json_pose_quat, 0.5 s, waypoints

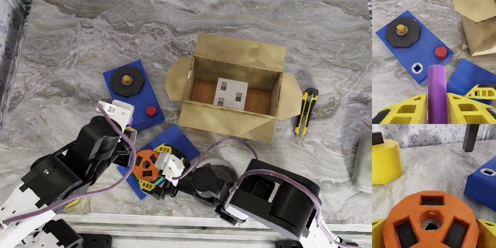R 202 116 57, 37 91 -19, 93 -38 -1, 78. L 253 164 192, 68 -19 -71, -29 -96 -3, 15. Camera -3 -5 935, 35 3 -94, 4 -100 -2
{"right": {"position": [0.202, 0.116, 0.057], "rotation": [0.356, -0.642, -0.430, -0.526], "gripper": 0.078}, "left": {"position": [0.253, 0.164, 0.192], "rotation": [0.045, 0.913, -0.141, 0.380], "gripper": 0.015}}

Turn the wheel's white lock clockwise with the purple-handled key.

{"right": {"gripper": 0.037}, "left": {"position": [0.209, 0.139, 0.196], "rotation": [0.144, 0.851, -0.365, 0.349], "gripper": 0.000}}
